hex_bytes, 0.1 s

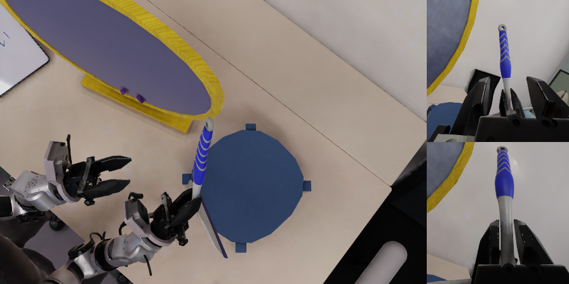R -26 851 71, 62 -56 55, 19 -58 -80, 16. L -152 808 111, 92 -33 19, -1 -54 -84, 45. Camera 1189, 1 98 20, 100 -1 0

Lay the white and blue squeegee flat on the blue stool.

79B7F981A7F9715841FFF800800800800800800783
